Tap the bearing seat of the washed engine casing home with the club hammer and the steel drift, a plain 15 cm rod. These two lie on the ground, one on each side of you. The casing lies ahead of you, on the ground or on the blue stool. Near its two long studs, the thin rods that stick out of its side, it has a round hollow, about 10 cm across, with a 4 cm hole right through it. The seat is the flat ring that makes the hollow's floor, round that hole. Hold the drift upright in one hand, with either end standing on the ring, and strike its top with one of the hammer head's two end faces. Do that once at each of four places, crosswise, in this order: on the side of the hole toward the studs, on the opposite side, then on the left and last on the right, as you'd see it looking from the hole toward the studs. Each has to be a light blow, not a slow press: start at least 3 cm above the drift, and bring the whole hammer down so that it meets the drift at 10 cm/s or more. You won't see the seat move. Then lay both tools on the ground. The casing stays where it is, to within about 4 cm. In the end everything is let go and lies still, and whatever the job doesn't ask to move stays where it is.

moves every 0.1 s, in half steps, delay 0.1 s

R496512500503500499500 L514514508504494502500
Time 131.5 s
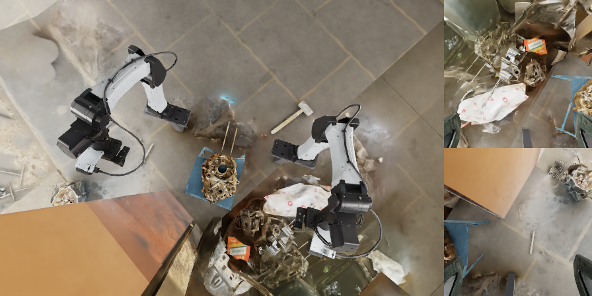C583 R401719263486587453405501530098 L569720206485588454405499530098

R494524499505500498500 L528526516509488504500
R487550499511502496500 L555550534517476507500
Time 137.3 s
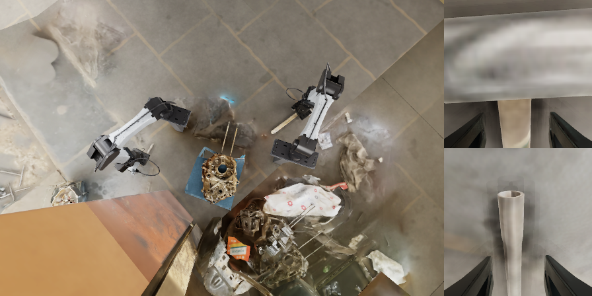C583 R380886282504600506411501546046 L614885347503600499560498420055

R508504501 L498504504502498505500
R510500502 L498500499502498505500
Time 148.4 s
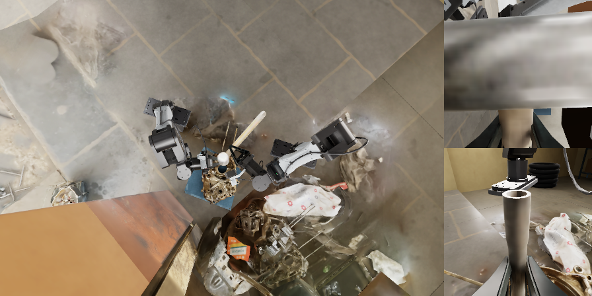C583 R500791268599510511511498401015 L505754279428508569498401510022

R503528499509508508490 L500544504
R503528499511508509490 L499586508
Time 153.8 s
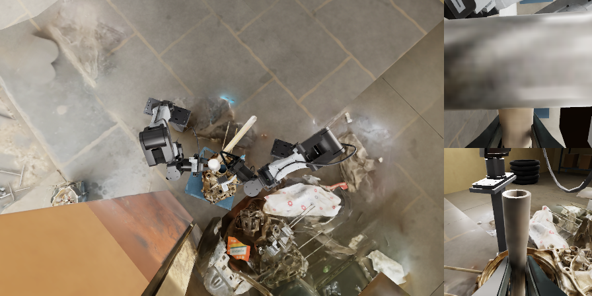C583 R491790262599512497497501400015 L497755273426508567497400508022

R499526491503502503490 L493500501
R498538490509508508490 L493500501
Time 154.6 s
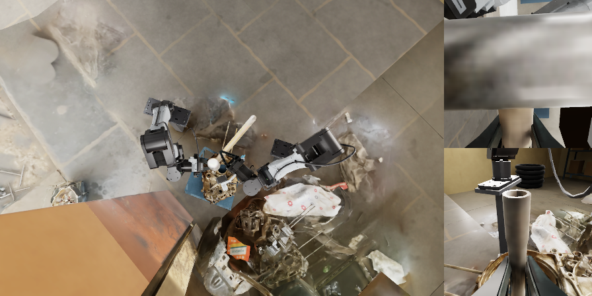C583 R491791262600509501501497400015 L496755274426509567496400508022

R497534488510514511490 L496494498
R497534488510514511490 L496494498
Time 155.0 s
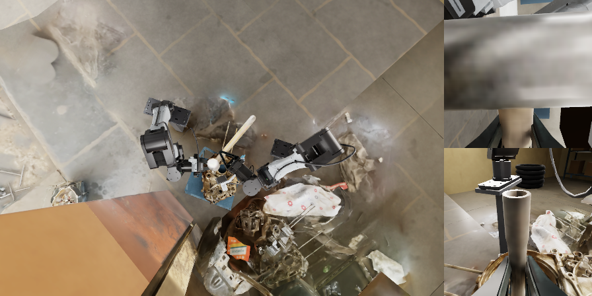C583 R491791262600509501502497400015 L496755274426508567497400509022

R495534487510514511490
R495534487510514511490
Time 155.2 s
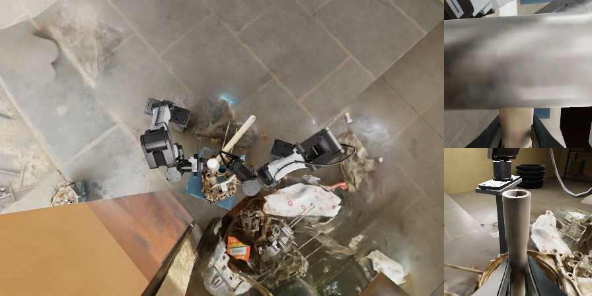C583 R491791263600509502502497400015 L496755274426508567497400509022

R497534488510516511490
R497536488512516512490
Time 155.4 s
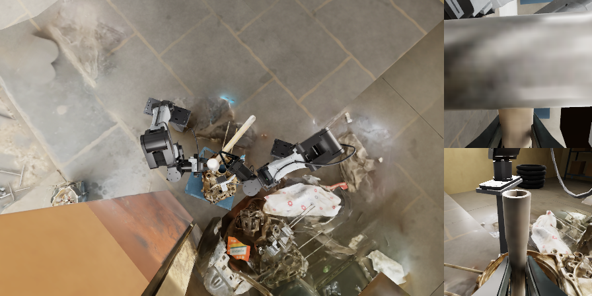C583 R491791263600509502502497400015 L496755274426508567497400509022

R495536487512516512490 L501538503
R496536485512516512490 L502578505
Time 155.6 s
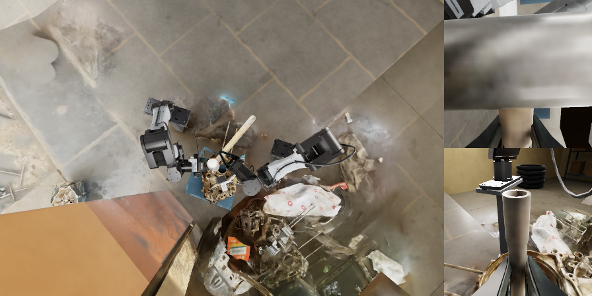C583 R491791263600509502502497400015 L495755274426508567498401510022

R495534487512516512490 L508620506505500493490
R495536487512516512490 L519648511512500483490
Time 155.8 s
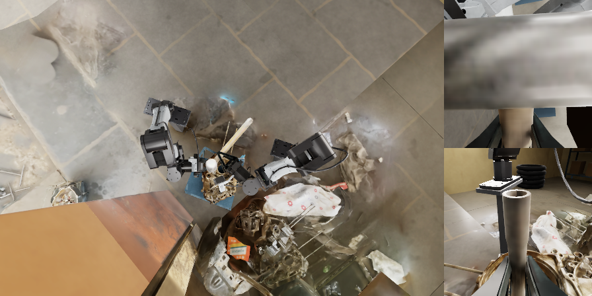C583 R491791263600509502502497400015 L493759273426505567506401514022

R495534487512516512490 L524562515513500480490
R497534488512516512490 L526468516513500480490
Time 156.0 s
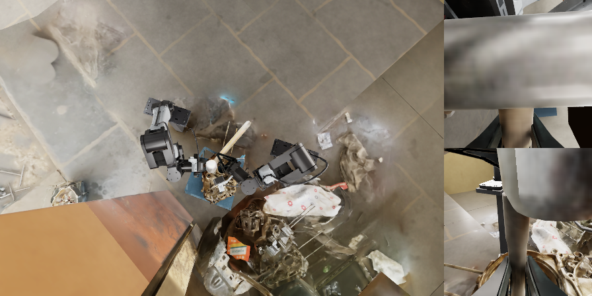C583 R491791263600509502502497400015 L493767273427505568508402516022

R496500489508512508490 L521422507517496475490
R494468489503510503490 L514392497506496492490
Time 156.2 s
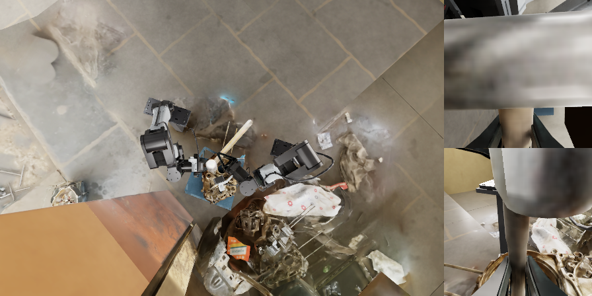C583 R491791263600509502502497400015 L494765273427508568498401510022

R504452485501506503490 L515394491498496506490
R516442487 L519408491493496510490
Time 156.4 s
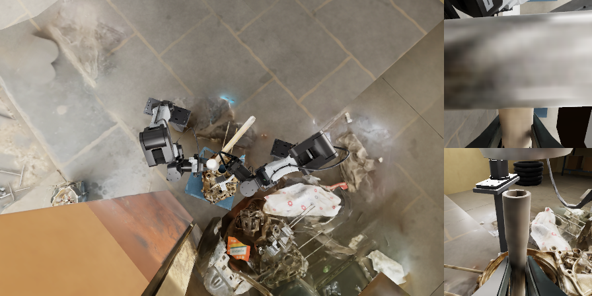C583 R491790262599511500500501400015 L495758274427510568493400507022

R555452478494492498490 L556446487496490505490
R591468476497484497490 L590472484498484499490
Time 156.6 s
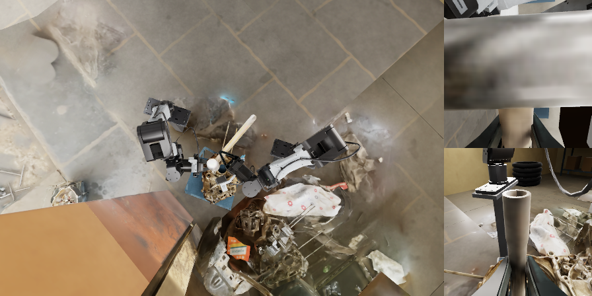C583 R492786262599511500500500400015 L497751273426510567494400508022

R592488474501484498490 L591492487496486505490
R572510474506492501490 L579514499495494507490
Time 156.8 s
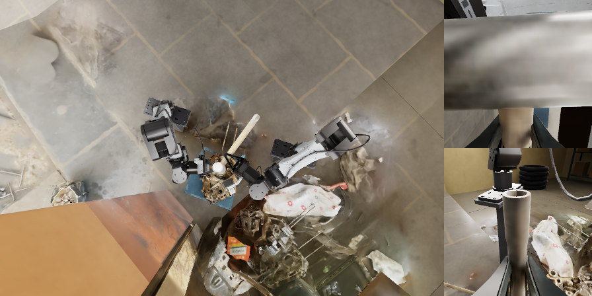C583 R498783261599510505505496400015 L501748271423511562491401507022

R537528481508500501490 L550532511
R518532484 L535542515501506503490
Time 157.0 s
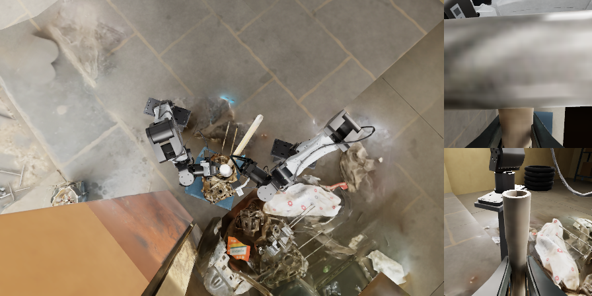C583 R505784260599510509510497401015 L507748269419512557492401509022

R508530486506502502490 L524538519503508503490
R507526488 L521536518506508501490
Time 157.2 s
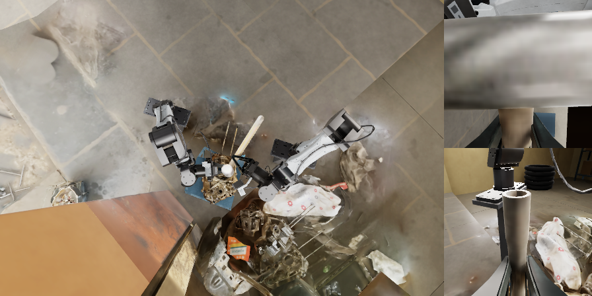C583 R506787259599510509510498400015 L508750269419512557494401512022

R508518486 L520534515511508496490
R507520490 L522530516513508495490
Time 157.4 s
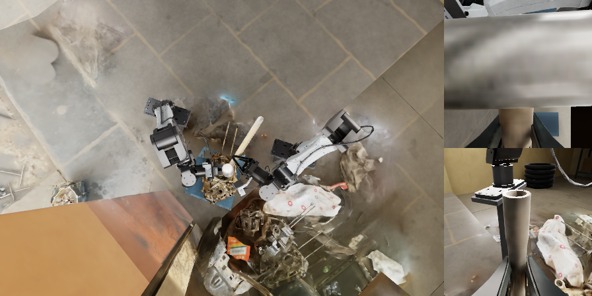C583 R506789259599510509509500400015 L508752269418512557495401514022

R507518490 L520522515512508497490
R507520490 L521518518512508497490
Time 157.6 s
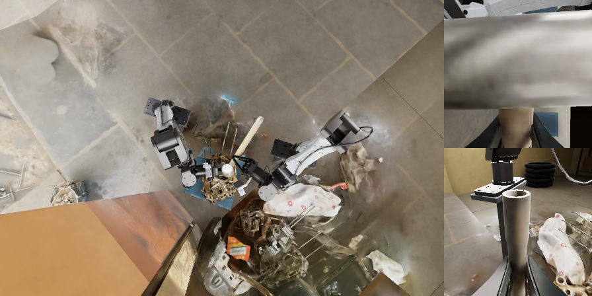C583 R506790259599510510510500400015 L508752269418512557495401514022

R507530490503506503490 L521518518513508495490
R506544492511510509490 L521520518514508493490
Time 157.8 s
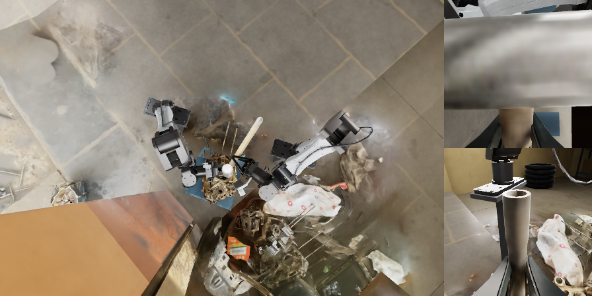C583 R506791259599509510510498401015 L508753269418512557496401514022

R505542493513510510490 L518514514513508495490
R505540493513510510490 L511508509508506497490
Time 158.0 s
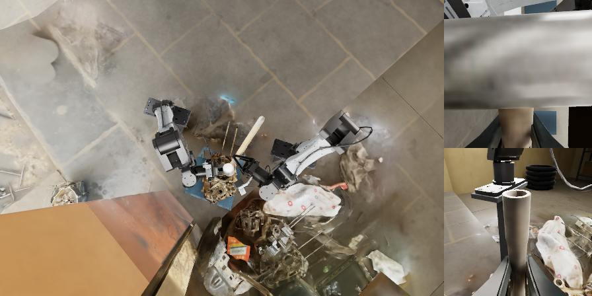C583 R506791259599509510511497401015 L509754270419511558495401512022

R505540493513510510490 L508504508505504498490
R505540493513510510490 L505502504
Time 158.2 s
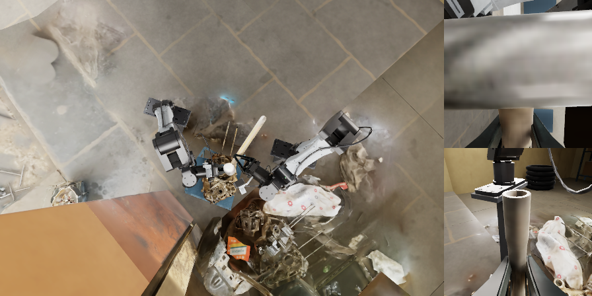C583 R506791259599509511511497401015 L510754270420511559494401510022

R503540493513510510490
R503540493513510510490
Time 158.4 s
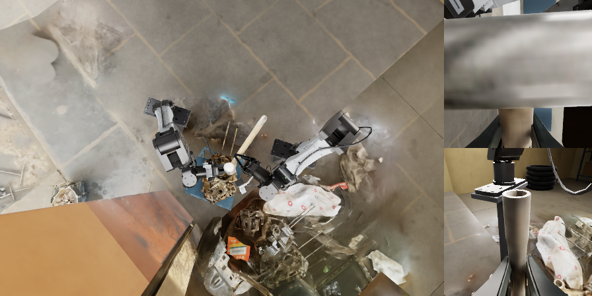C583 R506791259599509511511497401015 L511755271421510560494401509022

R503540493513510510490
R502540494513510510490
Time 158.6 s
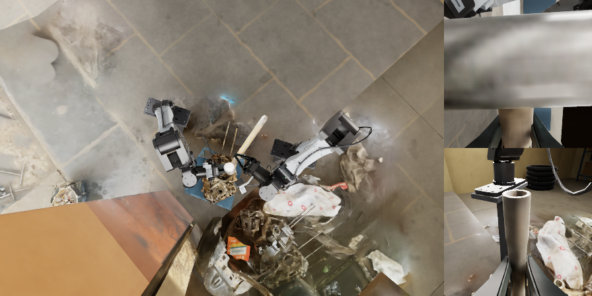C583 R506791259599509511511497401015 L511755271421510560493401508022

R502540494513510510490 L498540504
R502540494513510510490 L496582509
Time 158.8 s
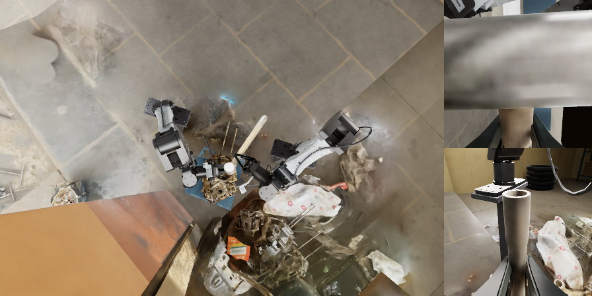C583 R506791259599509511511497401015 L511755271421510560495401510022

R502540494513510510490 L498618510505498493490
R502540494513510510490 L501632509513496486490
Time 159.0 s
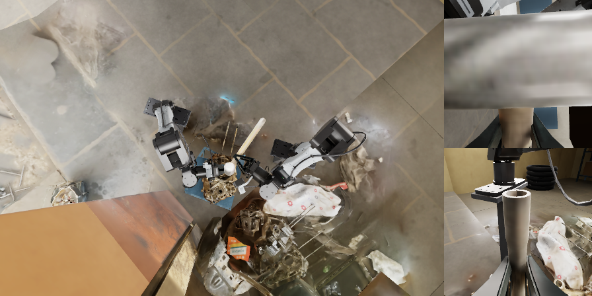C583 R506791259599509511511497401015 L510759270421508560500401514022

R502540494513510510490 L501544507513496484490
R502540494513510510490 L500470504518490473490
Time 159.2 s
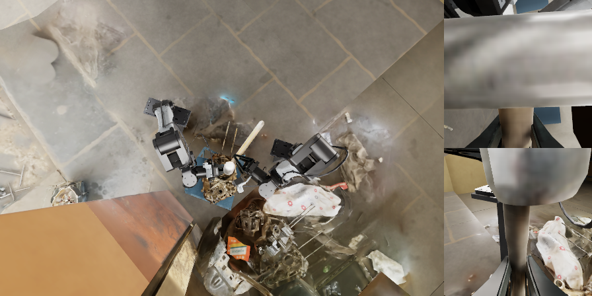C583 R506791259599509511511497401015 L510767271423505563508402518022

R503502493508508506490 L502424496520484469490
R501466494504506502490 L495392487502486490490
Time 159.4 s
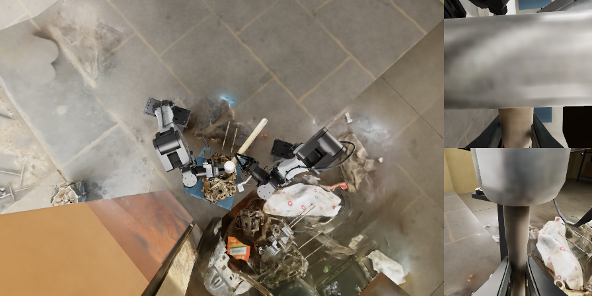C583 R507791259599509511512497401015 L512765273423508564495400507022

R501446494504506502490 L483386478489490506490
R501428494 L479388478481494514490
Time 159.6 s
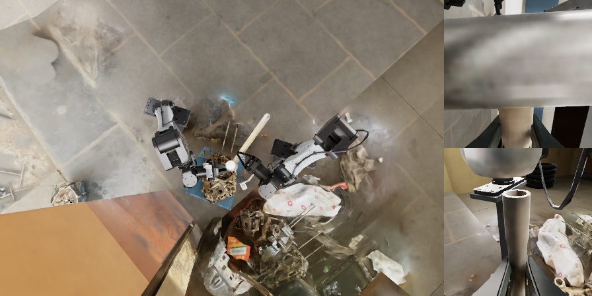C583 R506790259599510510510500400015 L513759274423510562488401502022

R504422491 L484408482486496512490
R503428493494502498490 L487422486486496512490
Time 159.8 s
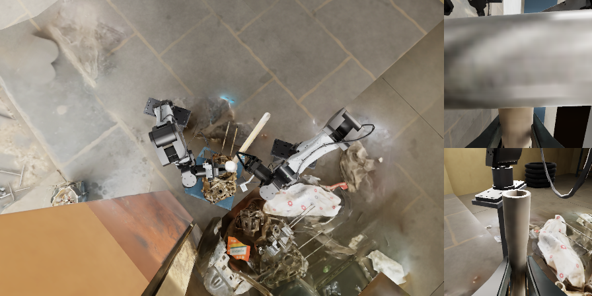C583 R506785259599510510510501400015 L512752273422510562489401503022

R502450494 L488436486486496512490
R502464496 L490444489487496510490
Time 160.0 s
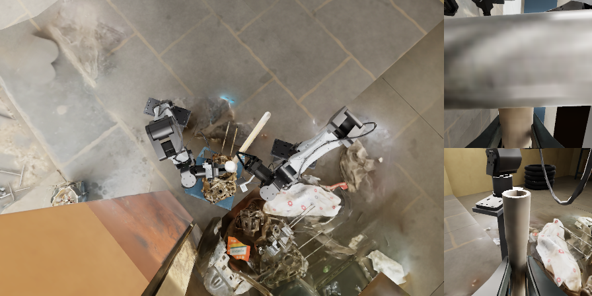C583 R506781258599510509509500400015 L512749273422510562489401503022

R502476496 L490454489487496510490
R502480496 L490462489487496510490
